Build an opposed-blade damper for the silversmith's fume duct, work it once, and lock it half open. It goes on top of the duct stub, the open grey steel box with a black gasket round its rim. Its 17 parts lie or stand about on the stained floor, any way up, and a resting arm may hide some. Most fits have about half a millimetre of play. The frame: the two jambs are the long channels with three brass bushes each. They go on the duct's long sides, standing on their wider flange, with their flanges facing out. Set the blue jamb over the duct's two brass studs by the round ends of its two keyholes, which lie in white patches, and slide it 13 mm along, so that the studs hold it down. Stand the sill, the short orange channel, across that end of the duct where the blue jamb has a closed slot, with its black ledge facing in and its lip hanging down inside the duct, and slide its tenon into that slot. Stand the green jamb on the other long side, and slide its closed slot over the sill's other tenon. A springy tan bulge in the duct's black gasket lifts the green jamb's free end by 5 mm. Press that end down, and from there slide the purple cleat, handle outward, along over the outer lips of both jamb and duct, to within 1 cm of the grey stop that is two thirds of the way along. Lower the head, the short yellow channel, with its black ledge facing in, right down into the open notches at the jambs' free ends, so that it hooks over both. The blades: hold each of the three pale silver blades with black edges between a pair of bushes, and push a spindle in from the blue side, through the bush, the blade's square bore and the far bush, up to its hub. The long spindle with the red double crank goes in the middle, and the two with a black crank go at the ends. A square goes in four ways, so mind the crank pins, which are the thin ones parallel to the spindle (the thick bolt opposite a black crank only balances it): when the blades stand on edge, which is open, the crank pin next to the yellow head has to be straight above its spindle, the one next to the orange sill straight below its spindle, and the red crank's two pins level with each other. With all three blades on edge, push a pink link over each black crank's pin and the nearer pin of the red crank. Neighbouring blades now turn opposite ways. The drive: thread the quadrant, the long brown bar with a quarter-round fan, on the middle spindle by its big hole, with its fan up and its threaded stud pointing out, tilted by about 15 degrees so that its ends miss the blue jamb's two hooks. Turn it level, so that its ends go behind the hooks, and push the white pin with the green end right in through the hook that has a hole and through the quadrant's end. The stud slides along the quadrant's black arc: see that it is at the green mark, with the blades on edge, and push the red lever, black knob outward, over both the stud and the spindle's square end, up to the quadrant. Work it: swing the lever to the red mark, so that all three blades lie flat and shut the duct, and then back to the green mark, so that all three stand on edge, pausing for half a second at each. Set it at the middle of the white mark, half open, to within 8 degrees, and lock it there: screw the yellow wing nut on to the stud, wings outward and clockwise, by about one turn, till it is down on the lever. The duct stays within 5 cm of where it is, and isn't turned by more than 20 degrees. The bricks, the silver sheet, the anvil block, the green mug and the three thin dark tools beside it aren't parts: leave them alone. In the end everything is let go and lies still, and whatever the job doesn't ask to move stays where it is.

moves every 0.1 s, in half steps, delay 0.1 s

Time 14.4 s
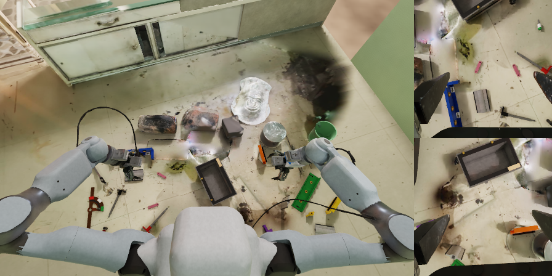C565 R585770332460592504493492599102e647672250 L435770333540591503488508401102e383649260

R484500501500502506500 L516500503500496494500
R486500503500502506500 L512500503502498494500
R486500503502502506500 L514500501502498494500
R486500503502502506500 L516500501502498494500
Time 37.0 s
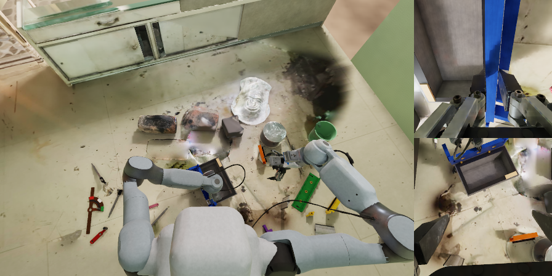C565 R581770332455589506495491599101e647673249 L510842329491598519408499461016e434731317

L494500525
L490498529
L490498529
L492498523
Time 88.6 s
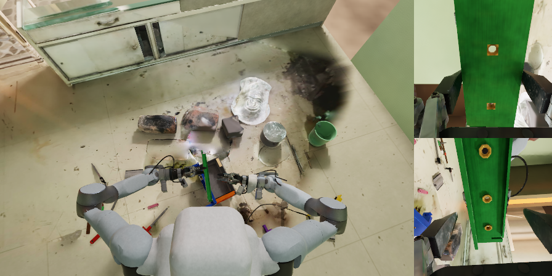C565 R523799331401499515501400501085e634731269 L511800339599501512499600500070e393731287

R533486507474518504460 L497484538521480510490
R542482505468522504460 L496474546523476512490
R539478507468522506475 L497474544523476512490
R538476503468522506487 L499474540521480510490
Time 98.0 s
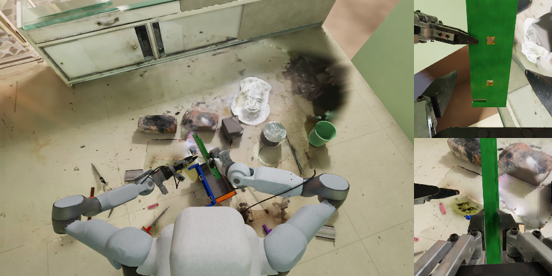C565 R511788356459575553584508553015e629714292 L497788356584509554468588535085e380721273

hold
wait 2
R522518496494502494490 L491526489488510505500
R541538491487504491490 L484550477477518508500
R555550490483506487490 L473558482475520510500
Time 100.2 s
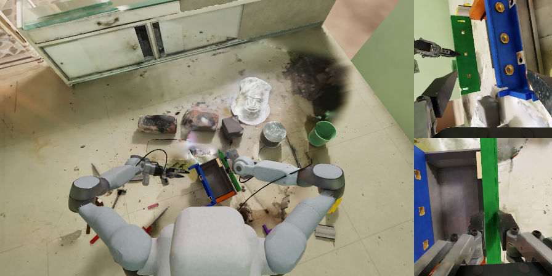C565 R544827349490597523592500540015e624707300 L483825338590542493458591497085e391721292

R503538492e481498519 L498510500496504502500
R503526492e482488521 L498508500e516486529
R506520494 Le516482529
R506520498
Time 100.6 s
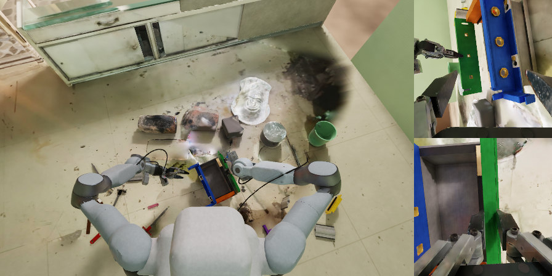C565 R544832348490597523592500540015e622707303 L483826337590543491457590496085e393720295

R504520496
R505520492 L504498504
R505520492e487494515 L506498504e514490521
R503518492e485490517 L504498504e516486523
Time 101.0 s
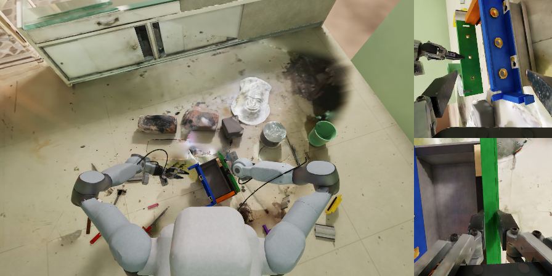C565 R544835348490597523592500540015e621708304 L484826338590542491457590495085e394719297

R506516494
R506516498
R506514494
R503510492 Le509494511
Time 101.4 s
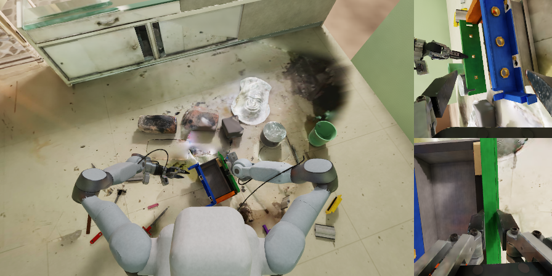C565 R545836349490597523592500540015e620707305 L483826337590543491457590496085e395718299

R503508492 Le509494511
R504508494
R504508494
R502506494
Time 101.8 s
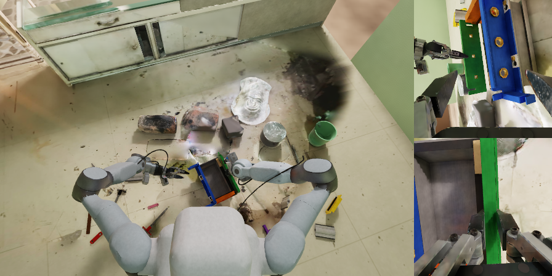C565 R545837348490597522592500540015e619707305 L483826338590543491457590496085e396717300

R502502496
hold
hold
hold
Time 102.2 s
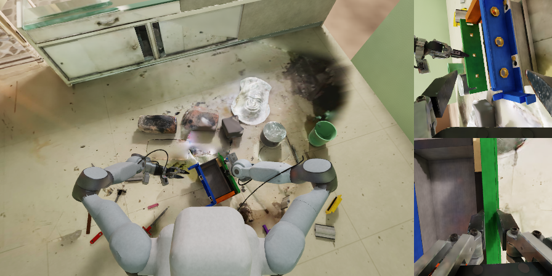C565 R545838348490597522592500540015e619708305 L483826338590543491457590496085e396717300

hold
R498506498
R496510496502500502490
R496510496
R494510494
R492512497500500502490
R494508498
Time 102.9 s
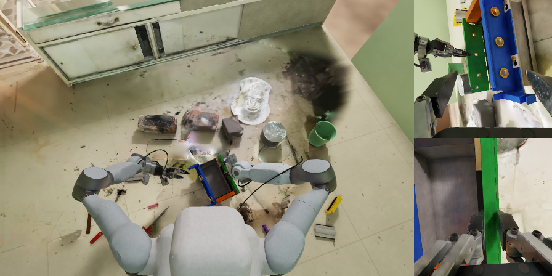C565 R544840347489597523592501540015e619709305 L483826338590543491457590496085e396717300

hold
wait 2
R496500500
R492500499
R490500497
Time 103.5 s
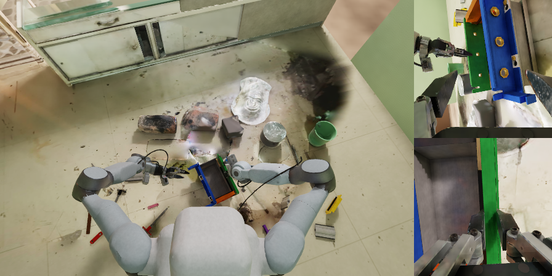C565 R543840347489597523592501540015e618709306 L483826338590543491457590496085e396717300

R490500495
R490500495
R487498493
R489498493
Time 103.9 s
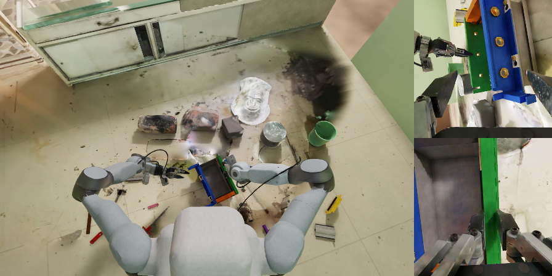C565 R542840346490597523592500540015e618710306 L483826338590543491457590496085e396717300

R490498495
R492500497
R496500496
hold
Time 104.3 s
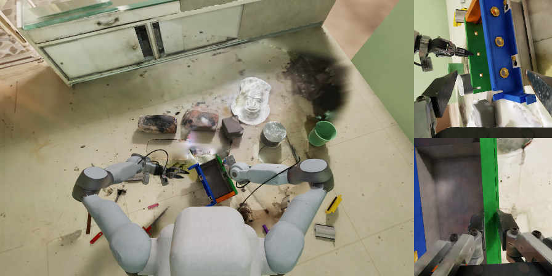C565 R541840346489597523592501540015e617710306 L483826338590543491457590496085e396717300

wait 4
R500500500502500498490
R500502502
hold
hold
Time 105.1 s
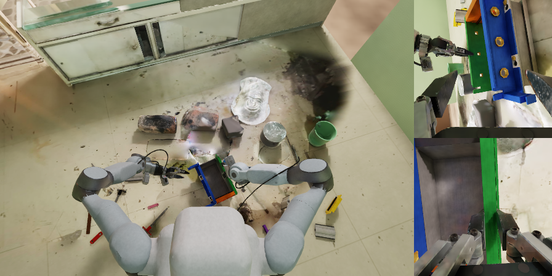C565 R541840346490597524592500540015e617710306 L483826338590543491457590496085e396717300

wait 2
R500500500500500500517
R500500500500500500517
R500500500500500500515
R500500500500500500505
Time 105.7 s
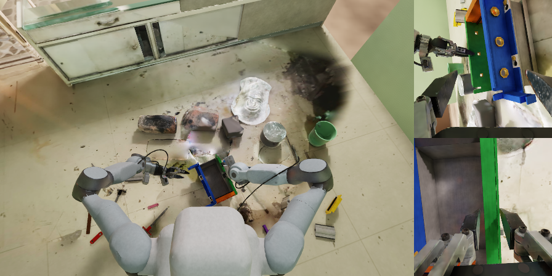C565 R541840346490597524592500540031e617710306 L483826338590543491457590496085e396717300

R500492498
R502484496
R505466492
R509454489
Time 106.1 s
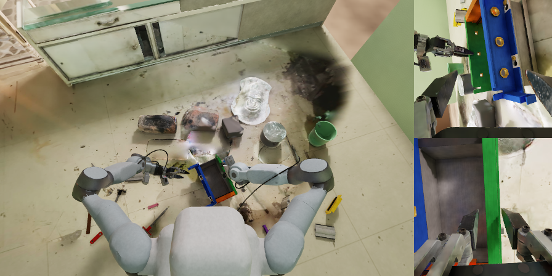C565 R541837345490597524592500540031e619708305 L483826338590543491457590496085e396717300

R516454477498510502500
R527462462496518502500
R540480449492524503500
R542492445492528505500
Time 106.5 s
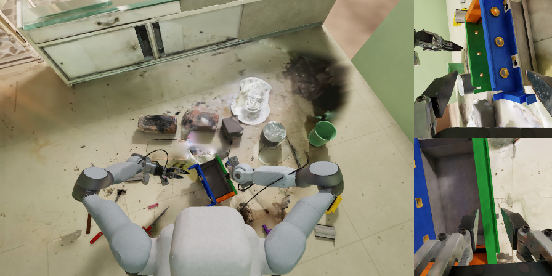C565 R546830339491597522595502530031e625705300 L483826338590543491457590496085e396717300

R548500442492532503500
R545504438490530503500
R546502440490530505500
R548502442492530503500
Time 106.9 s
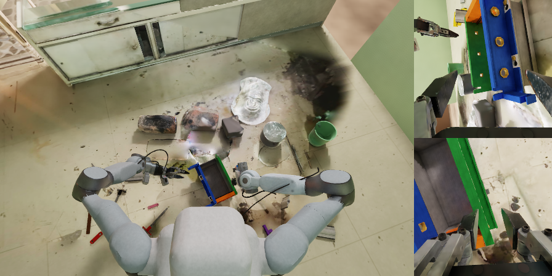C565 R556830328493598519600506508031e632704291 L483826338590543491457590496085e396717300

R548506440492530503500
R545510436490530503500
R549516436490532503500
R547518438490530503500e528504442
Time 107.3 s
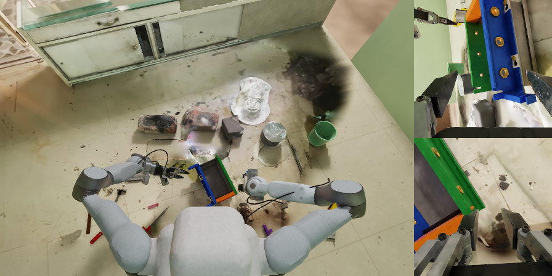C565 R565831318495599515599507486031e639704281 L483826338590543491457590496085e396717300

R547524438490530503500
R544526444492530505500
R542528447492528505500
R546530442490528503500
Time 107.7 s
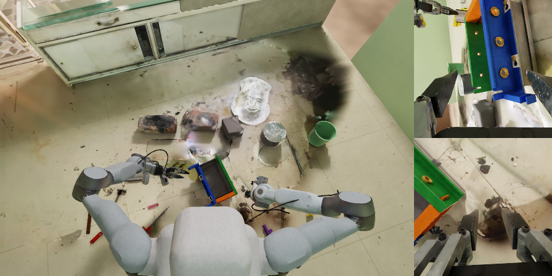C565 R573836307494599511593509465031e643704271 L483826338590543491457590496085e396717300

R548532442490528501500
R550532444492530501500
R550532442492530503500
R550532442490528503500
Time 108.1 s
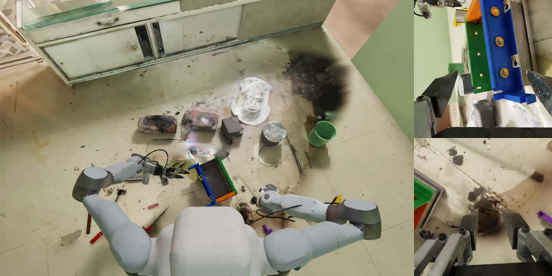C565 R582842297494600507584509447031e645703264 L483826338590543491457590496085e396717300

R550532442490528503500
R550532444492528501500
R552532442492530501500
R550532442490530503500
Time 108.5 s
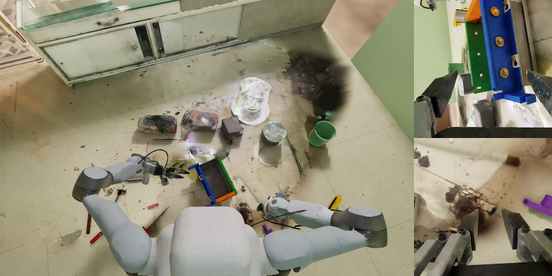C565 R590848287493600503572507431031e647702258 L483826338590543491457590496085e396717300

R550532444490528501500
R548530446492526501500
R542526453494524500500
R543524455494522500500
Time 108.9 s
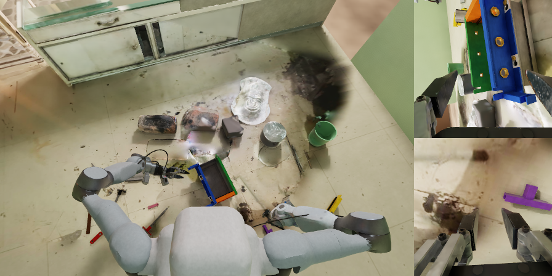C565 R598854278491600499557504418031e648701255 L483826338590543491457590496085e396717300

R537520461494518500500
R535518461494516500500
R528516468494514500500e503502482
R526514470496514500500e503504482
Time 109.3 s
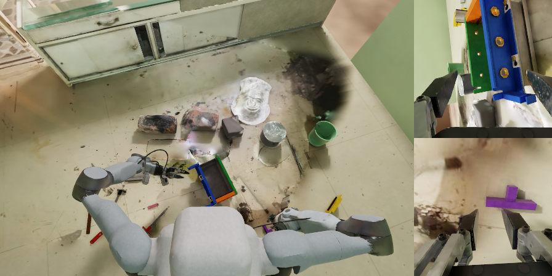C565 R604857271490599497548502412031e648701253 L483826338590543491457590496085e396717300

R517508485498508500500
R515506487498506500500
R513506487498508500500
R513506487498506500500
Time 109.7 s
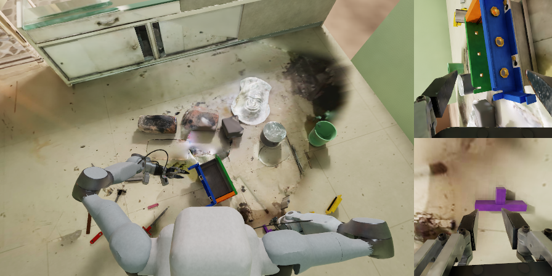C565 R606859269489599496543501410031e648701251 L483826338590543491457590496085e396717300

R513506487498506500500
R513506487498506500500
R513504487498506498500
R511504485498506500500
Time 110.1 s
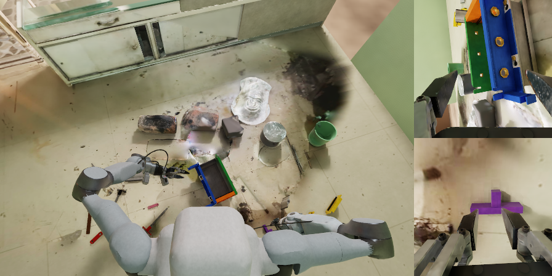C565 R608860267489599496539501408031e648702251 L483826338590543491457590496085e396717300

R511506483498506500500e501502486
R513504485e501502484
R508502493
R504500500
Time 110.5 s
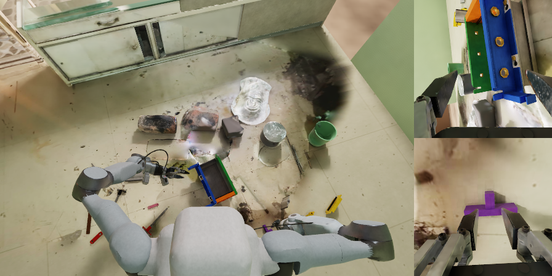C565 R609861265488599495537500407031e648702249 L483826338590543491457590496085e396717300

R504500498
R504500498
R504500498
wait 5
R500506500
R500512498
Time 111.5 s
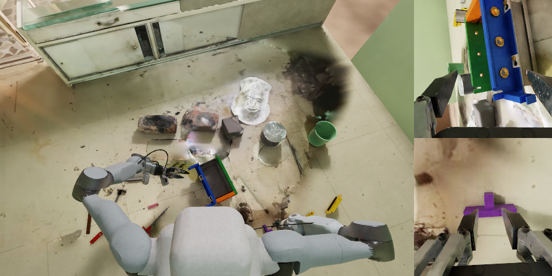C565 R610861265489599495537500407031e648702249 L483826338590543491457590496085e396717300

R496516500
R494516498
R496514498
R496514496498498502500
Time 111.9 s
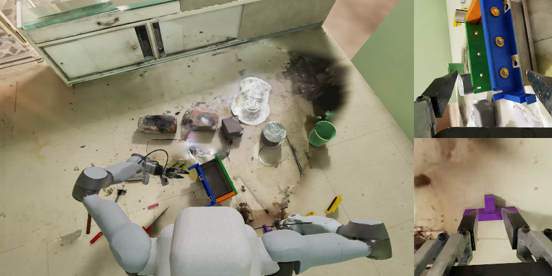C565 R609864265489599495537500407031e648704250 L483826338590543491457590496085e396717300

R496516496
R498518496e498518494
R496516496e497518490
R496514498
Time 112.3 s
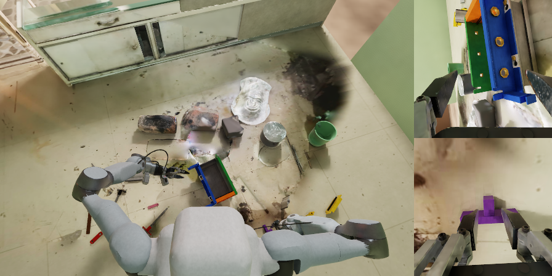C565 R609866265488599494538499407031e647707251 L483826338590543491457590496085e396717300

R494516500
R496516500
R496510502
R496510500
